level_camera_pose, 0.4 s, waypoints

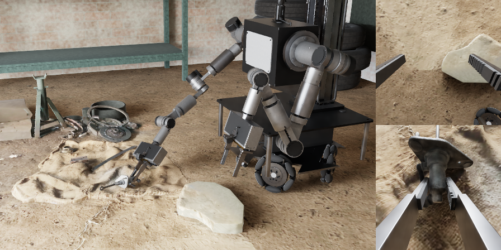R -242 895 1763, -52 64 -57, -65 13 75, 24. L 137 638 1339, -30 95 -10, -34 -1 94, 92. Camera 881, 0 34 94, 100 0 0
R439724691448564443435513575024 L534659585470595490466499594092

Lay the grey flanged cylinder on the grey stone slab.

R453724696470565430410505543000 L534659585469595490466499594092
